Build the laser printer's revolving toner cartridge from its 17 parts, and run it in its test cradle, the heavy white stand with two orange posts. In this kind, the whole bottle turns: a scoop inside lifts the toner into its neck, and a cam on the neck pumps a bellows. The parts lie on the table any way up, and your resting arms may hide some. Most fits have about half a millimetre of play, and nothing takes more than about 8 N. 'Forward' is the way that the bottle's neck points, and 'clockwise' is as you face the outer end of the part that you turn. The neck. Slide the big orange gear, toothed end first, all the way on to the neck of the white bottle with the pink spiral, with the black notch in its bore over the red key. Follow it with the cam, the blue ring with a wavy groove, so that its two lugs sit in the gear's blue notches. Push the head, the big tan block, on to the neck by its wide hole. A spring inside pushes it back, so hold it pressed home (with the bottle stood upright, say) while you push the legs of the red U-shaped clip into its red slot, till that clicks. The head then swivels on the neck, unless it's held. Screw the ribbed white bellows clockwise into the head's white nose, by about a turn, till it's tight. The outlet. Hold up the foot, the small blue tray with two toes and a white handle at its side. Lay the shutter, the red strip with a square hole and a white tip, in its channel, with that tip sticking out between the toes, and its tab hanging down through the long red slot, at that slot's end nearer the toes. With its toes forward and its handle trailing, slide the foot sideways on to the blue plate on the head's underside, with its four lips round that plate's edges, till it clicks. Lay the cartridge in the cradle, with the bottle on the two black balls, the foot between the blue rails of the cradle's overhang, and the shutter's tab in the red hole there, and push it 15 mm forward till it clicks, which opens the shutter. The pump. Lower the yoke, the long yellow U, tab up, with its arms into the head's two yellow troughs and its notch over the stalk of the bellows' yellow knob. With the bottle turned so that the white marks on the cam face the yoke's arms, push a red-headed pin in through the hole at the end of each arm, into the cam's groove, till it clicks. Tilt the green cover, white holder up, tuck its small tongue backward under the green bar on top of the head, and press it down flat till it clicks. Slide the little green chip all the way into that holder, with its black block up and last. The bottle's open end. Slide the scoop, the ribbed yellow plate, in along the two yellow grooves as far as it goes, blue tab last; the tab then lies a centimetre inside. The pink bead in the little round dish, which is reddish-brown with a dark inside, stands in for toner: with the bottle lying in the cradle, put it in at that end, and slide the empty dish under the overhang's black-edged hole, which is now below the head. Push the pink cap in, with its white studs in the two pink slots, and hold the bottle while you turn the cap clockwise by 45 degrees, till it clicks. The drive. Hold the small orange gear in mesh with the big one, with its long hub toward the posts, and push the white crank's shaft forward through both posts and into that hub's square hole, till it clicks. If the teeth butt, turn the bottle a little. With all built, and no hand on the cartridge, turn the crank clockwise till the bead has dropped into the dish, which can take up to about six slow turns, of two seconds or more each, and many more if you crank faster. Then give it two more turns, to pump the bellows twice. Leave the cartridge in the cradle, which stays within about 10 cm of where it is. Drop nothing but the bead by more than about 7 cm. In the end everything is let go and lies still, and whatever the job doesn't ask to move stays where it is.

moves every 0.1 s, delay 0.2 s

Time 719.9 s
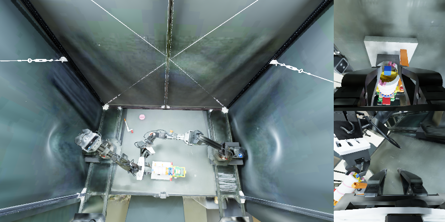C564 R459793289452549427440542568031 L481791266554584495498495400026

L493502498503504488480
L494502499504504489487
L495503499504504494500
L495504500504504498500
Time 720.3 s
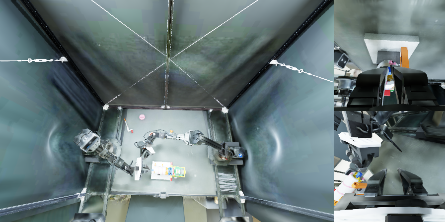C564 R459793289452549427440542568031 L480791265566575495498495400001

L495505501502502500500
L494506502
L494506502
L494506502
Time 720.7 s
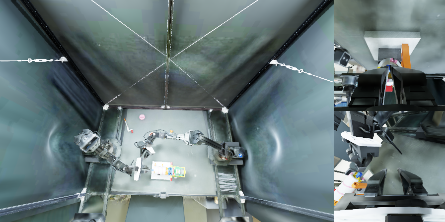C564 R459793289452549427440542568031 L480791265570572494495497400000

L494506502
L494506501
L494506502
L494506501
L494506501
L494506501
L494505501
L494505501
L496504502
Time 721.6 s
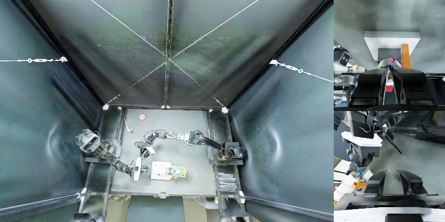C564 R459793289452549427440542568031 L480791265570571495495497400000

L496504501
L496504501
L496504501
L496504501
L496504501
L497503501
L498502501
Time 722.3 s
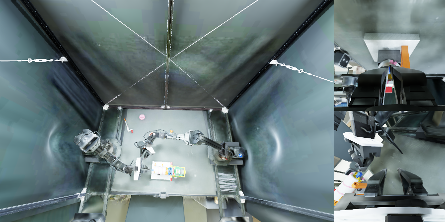C564 R459793289452549427440542568031 L480792265569572495495498400000

L498502501
L498502501
L498502501
L501502500
L504503500
L505502500
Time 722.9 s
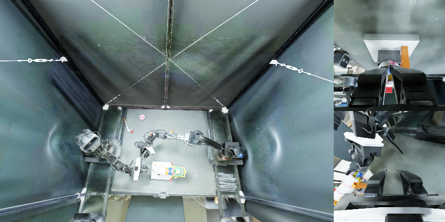C564 R459793289452549427440542568031 L479792265569572495495498400000

L507501499
L511498500
L511498500
L511498500
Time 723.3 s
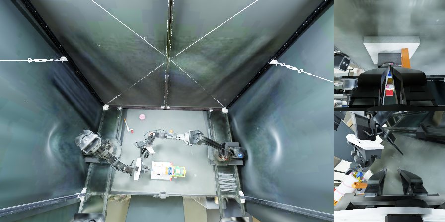C564 R459793289452549427440542568031 L480794265568573495494499400000

L511498499
L510497499
L511497500
L512496500
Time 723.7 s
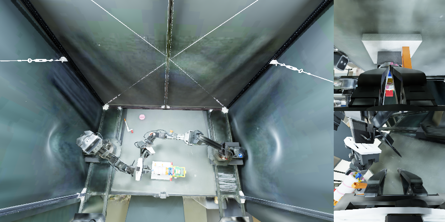C564 R459793289452549427440542568031 L483794264568573495494498400000

L511496500
L510497500
L511497499
L509497500
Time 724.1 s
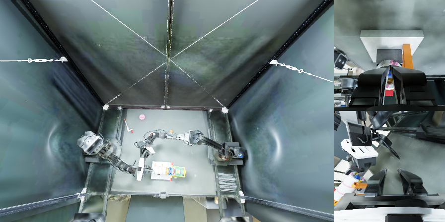C564 R459793289452549427440542568031 L485794264568573495494498400000

L506496500
L504497500
L504497500
L504496500
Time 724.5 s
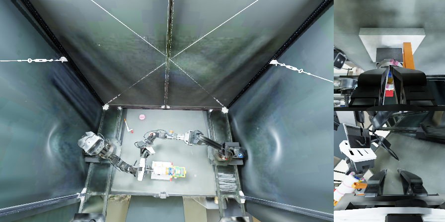C564 R459793289452549427440542568031 L487794264568573495494499400000

L504497501
L504497500
L504497501
L504497500
L504497500
L504496500
L504496500
L504496500
L504496500
L504496500
L503497500
L502498500
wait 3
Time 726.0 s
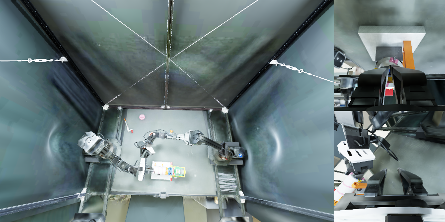C564 R459793289452549427440542568031 L487793264569572495494499400000

L503499500
L505498500
L507498500
L509499500
L509499499
L510498499
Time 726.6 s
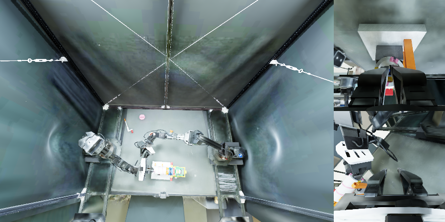C564 R459793289452549427440542568031 L488793264569573495494498400000

L500500500500500500500
L500500500
hold
hold
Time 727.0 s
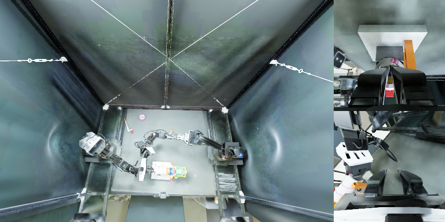C564 R459793289452549427440542568031 L489794264568573495494499400000

R502496512502500501500 L490495501
R504492524504500502500 L480491501
R506489532505501503500 L476478503501498498514
R508489535506501503500 L476470504502496497507
R507493524505501502500 L482477504502496498500
R507494521504500501500 L490483516502491501500
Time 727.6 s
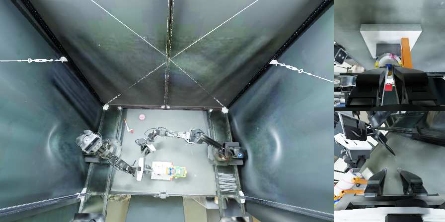C564 R460791296451551430440538570031 L485788265570571497496499400006

R509495519505500501500 L497484527504487503505
R508495519504500501500 L501483527503487503505
R509495524505501502500 L504485531503486504506
R510497527505501502500 L505487536502484506500
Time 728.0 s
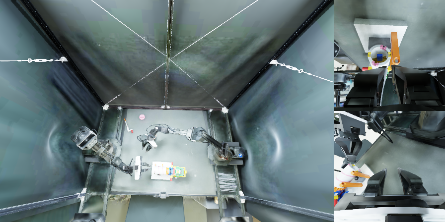C564 R462789303449554433440533572031 L482781271569572507506504400007

R509497522504500501500 L504491529502487505500
R510498523505500501500 L503494532501487507500
R512498525506500501500 L502494534501486509500
R509497519504500501500 L502495528500489507500
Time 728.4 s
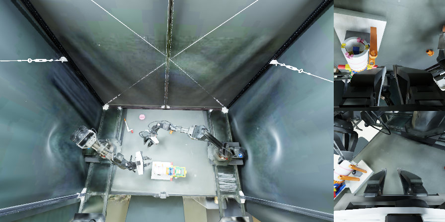C564 R465788312448556436440528574031 L483777282562576521522509403012

R511498522504501501500 L501498529499488508506
R514499525505500501500 L499501533498487511506
R511500519504500500500 L499502527499490509500
R512501522504500500500 L498503529498489510500
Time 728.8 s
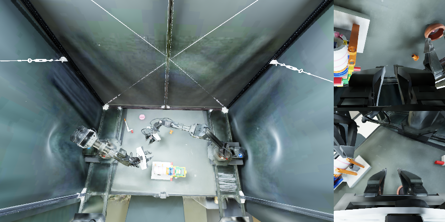C564 R468788319447559439439523576031 L484776293550582529535512407015

R515501524505500500500 L498504531496489512500
R518501527506500501500 L497505538493487514505
R519502531507500501500 L496507541492486515505
R520504531507501500500 L496509538490486514500
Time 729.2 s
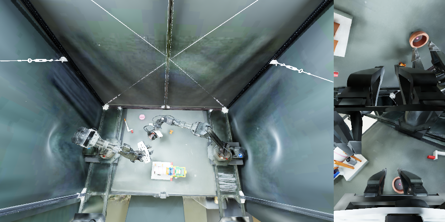C564 R472788326446562443439518577031 L483777304534588532545515412018

R521505530507500500500 L496510537488487513500
R521505528506500500500 L496512537486488511500
R521506527506500500500 L496513537485488510500
R516505518504500500500 L498509524489491506500
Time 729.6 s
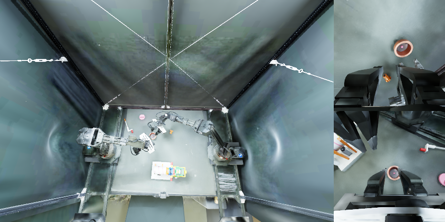C564 R479788337445566448439510578031 L481780319513596525556513418021

R515506516503500499500 L499513521489492504500
R516507516503500499500 L500517519488494504500
R515507514503500499500 L499518522489493503500
R513506514503500499500 L499518516492494502500
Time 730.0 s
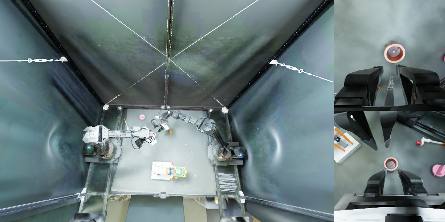C564 R484790344445568452438506579031 L480784329503599511563507423021

R511506512 L500519506494496501500
R510506508502500500500 L501518501496498500500
R509505506 L500515500497498500500
R507504505501500499500 L498513500497499500500
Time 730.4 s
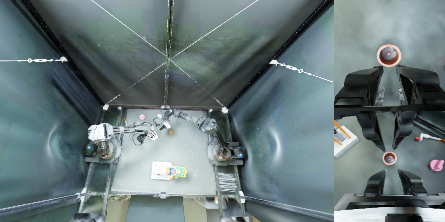C564 R488791348445570454438503578031 L480791335500600502568502427021

R506504504 L497513499497499501500
R506504504501500499500 L496512499498499501500
R505504503 L495512498498499502500
R505504504 L495511499
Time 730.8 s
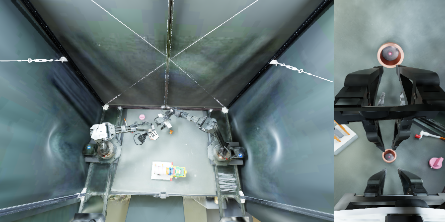C564 R489792350445571455438502578031 L481794336501600500569499428021

R506504504 L495510499498499501500
R505504502 L495508498
R504503501 L495506497
R502502500 L495504496
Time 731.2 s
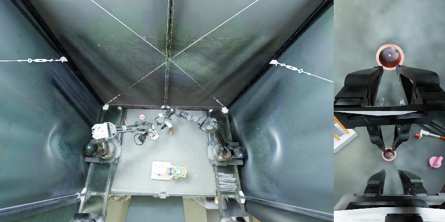C564 R490793351445571455438501578031 L481797336501600499570498428021

R502502500 L495503497
R502502500 L495503497
R502502500 L496503497
R502502500 L496503497
R502501501 L496503497
R502501501 L496503497
L496503497
L496502497
L497502498
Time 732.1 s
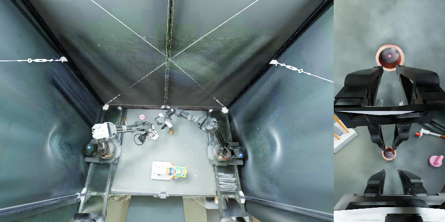C564 R491793351446571455438502578031 L481798336501600498570498429021

hold
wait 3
L500507499
L500513499
L499514498
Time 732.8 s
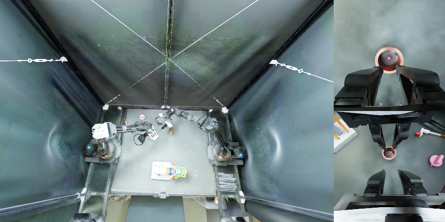C564 R491793352446571455438502579031 L480799336500600498570498429021

L499514498
L500512499
L500511499
L500507499
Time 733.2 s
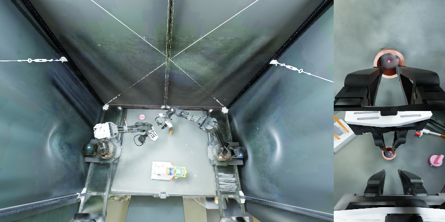C564 R491793352446571455438502579031 L480803335500600498570498429021

L499507499
L500508499
L500509499
L500507499
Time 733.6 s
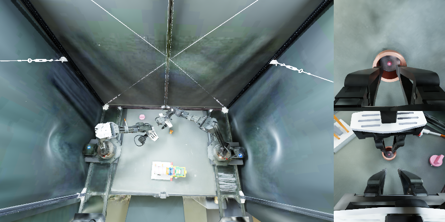C564 R491793352446571455438502579031 L480806335501600498570498429021

L500504499
L500502499
hold
hold
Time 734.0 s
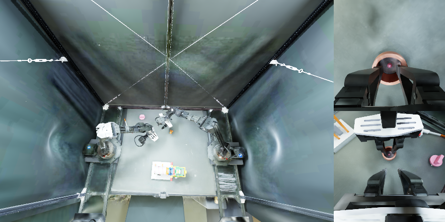C564 R491793352446571455438502579031 L480808335501600498570498429021

L501503500
L502505501
L501505502
L500500500
L500500500
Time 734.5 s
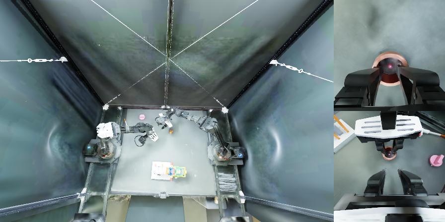C564 R491793352446571455438502579031 L480808335501600498570498429021

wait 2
L501500500500500500491
L501500501500500500491
L502500502500500499495
L503500502
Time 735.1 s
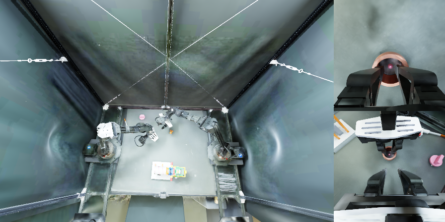C564 R491793352446571455438502579031 L480809335500600497570498429016

L503501502
L503503503
L503503503
L502503503
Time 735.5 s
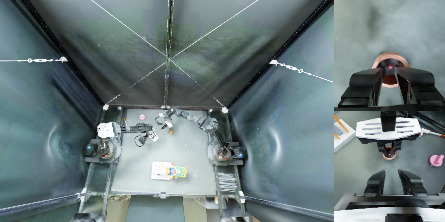C564 R491793352446571455438502579031 L480810335500600497570498428013

L502502502
L501502501
L501501501
hold
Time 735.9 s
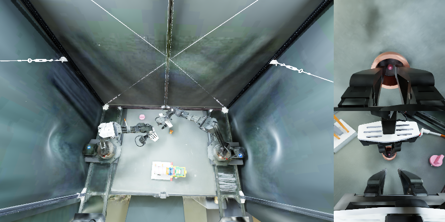C564 R491793351446571455438502579031 L481811336501600497570498428013

hold
hold
L500500501500500500492
L500500501500500500492
hold
